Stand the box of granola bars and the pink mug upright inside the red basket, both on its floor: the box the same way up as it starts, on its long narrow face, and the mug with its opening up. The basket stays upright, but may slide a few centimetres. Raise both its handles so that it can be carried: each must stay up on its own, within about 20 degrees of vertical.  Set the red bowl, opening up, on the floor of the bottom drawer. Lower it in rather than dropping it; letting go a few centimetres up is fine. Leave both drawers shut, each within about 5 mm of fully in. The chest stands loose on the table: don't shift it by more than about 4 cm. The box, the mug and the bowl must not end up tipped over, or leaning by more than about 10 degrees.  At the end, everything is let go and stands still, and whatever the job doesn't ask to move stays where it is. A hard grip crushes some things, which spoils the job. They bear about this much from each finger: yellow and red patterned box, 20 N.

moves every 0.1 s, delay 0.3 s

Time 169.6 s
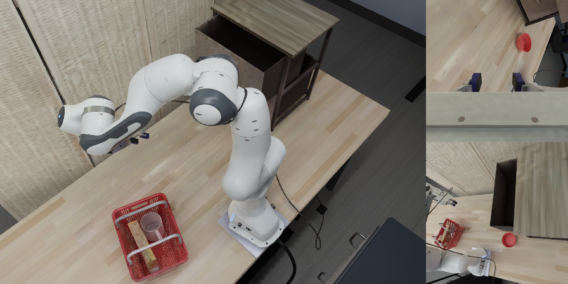C554 R439761449567569528428569505050e502663411

R574501559496476490500
R573501559495476490500
R572501558495477489500
R572501557495477489500
R570502556495477489500
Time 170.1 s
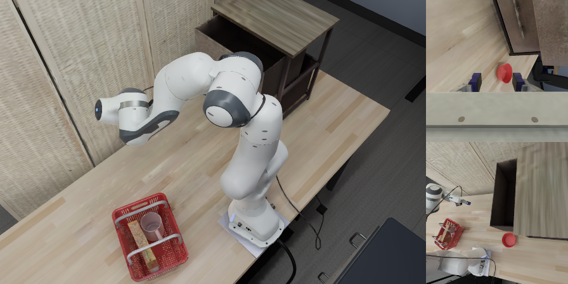C554 R465761473569559542440579487050e513659407

R569502554494476488500
R567503553494476488500
R560502547495482492500
R554502541495488496500
R545502535495492498500
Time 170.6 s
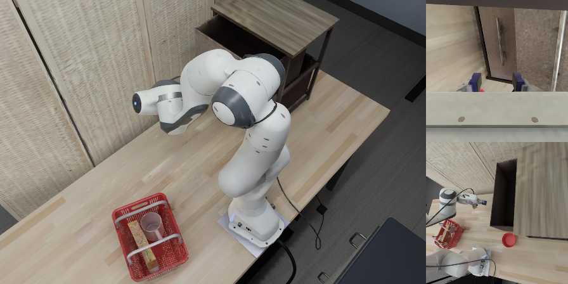C554 R494762501565549558460587472050e522657405

R540501533496493499500
R534502530496494500500
R530503530496494500500
R530504531496495500500
R532504533496496499500
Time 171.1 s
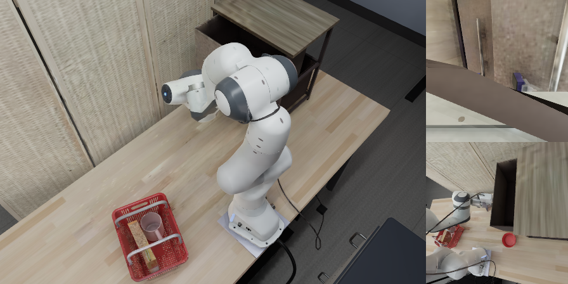C554 R510761514564548560463588469050e525657407

R534504535496497499500
R535504536496497499500
R535504537496497499500
R535505537496496499500
R532505534496496499500
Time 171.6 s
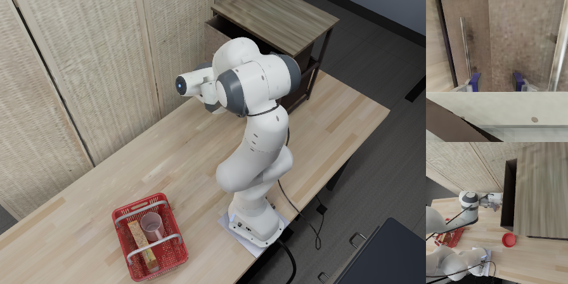C554 R522761526563548561463588469049e527657412

R529505531496496499500
R523505524496497499500
R518506520496496499500
R512506513496496500500
R511506510496496500500
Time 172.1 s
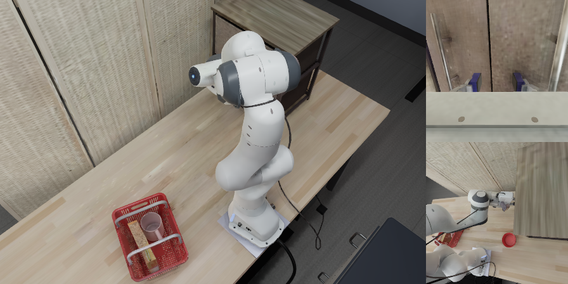C554 R532761536563548561463588469049e527658418

R511505508496497500500
R510505508496497499500
R510505507496497499500
R510505507496497499500
R510505507496497499500
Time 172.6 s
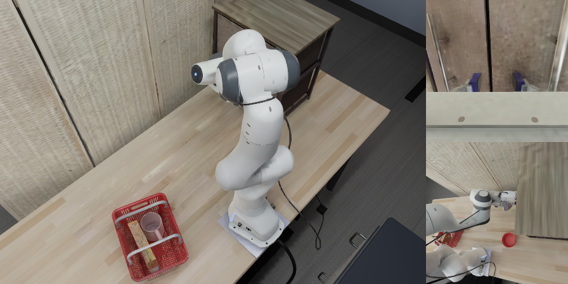C554 R533761537563548561463588469048e527659419

R510505507496497499500
R504501501496497499500
R498497494496497499500
R496500482496504503494
R494504469496511508494
R496514458496519513490
R499523451496525517492
R503530447497529519500
R506534446498531520500
R507534447499531520500
R507535448499532521500
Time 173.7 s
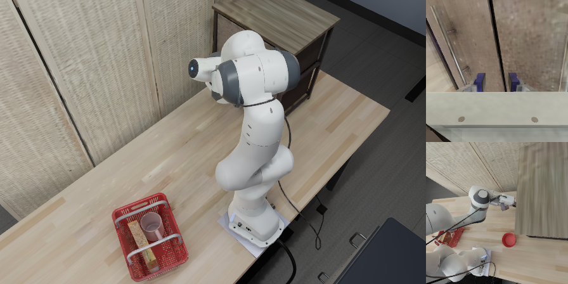C554 R534767526568562539440578482036e527658418

R509534449500533521500
R509534450500533522500
R508534451500533522500
R507535452501533523500
R506535453502533523500
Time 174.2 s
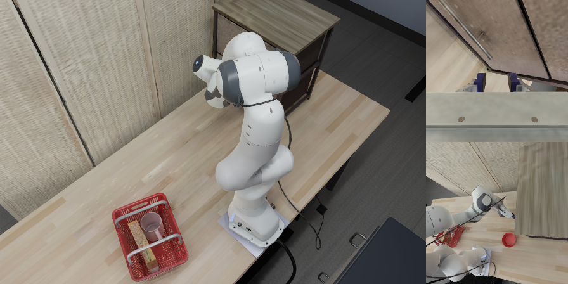C554 R537779510563576512423563510036e528658418

R506534454502533524500
R505534456503533523500
R504533460503533523500
R503535465503529520500
R502537469503524517500
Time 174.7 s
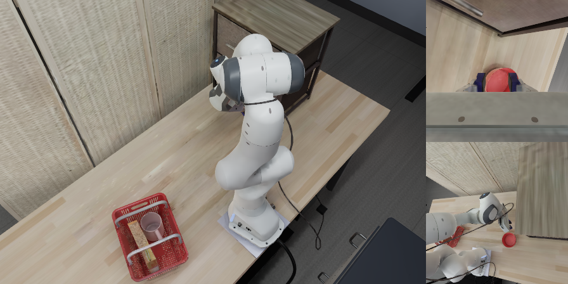C554 R540792494541590488422542546036e530659419

R501539476502515511500
R500539482502507507500
R499533489502502504500
R498528493502501503500
R498518496502500503500
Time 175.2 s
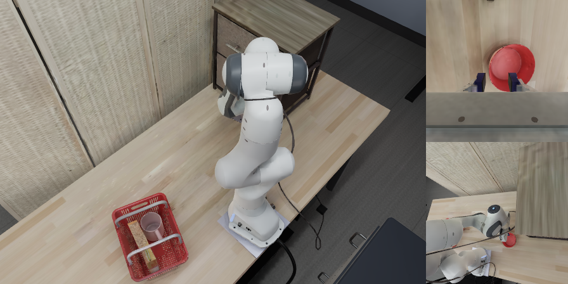C554 R542805484520596480433528569036e531660423

R498510497502500502500
R498504499502500502500
R498501500503501502500
R498500500503501502500
R498500500503500502500
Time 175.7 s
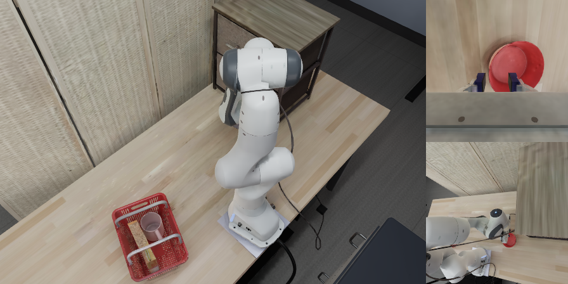C554 R542812482519596480433528569036e530662430

R498500498
R498500497
R498500496
R498499497
R498498498
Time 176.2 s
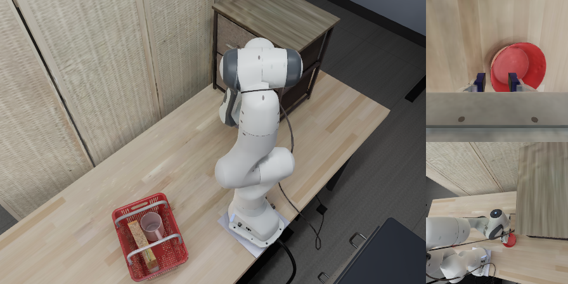C554 R542812483518597482433526570036e530662430

R499498500
R499497500
R500497500
R500498500
hold
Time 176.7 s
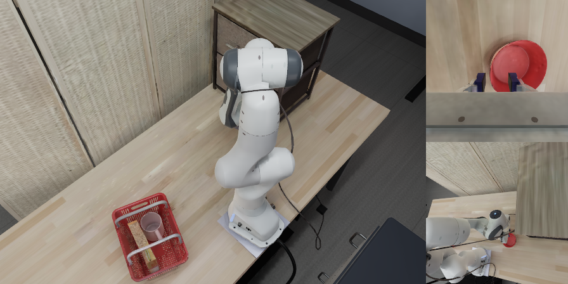C554 R541812482518597482433525570036e530662430

hold
hold
hold
hold
R501503500
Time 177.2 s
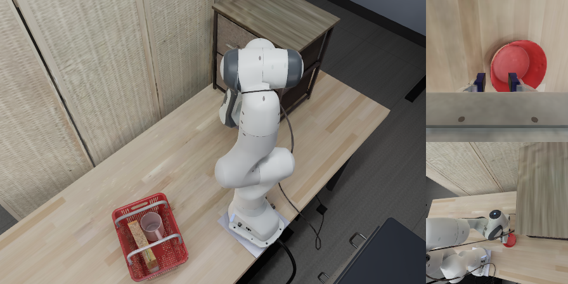C554 R541812482517597482433525570036e531662429

R501506500
R501509500
R501509500
R500512501
R500514502
R501516502
R501515502
R501516503
R501516503
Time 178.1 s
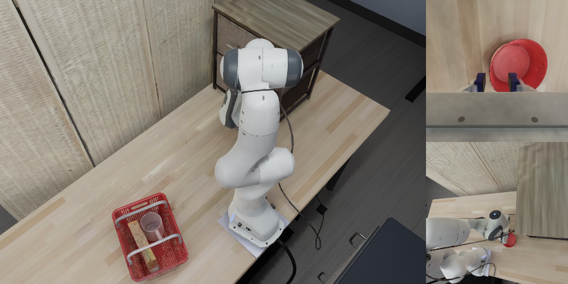C554 R541813482517597482433525570036e530663430

R501517504
R501515504
R501516505
R501516506
R501517506
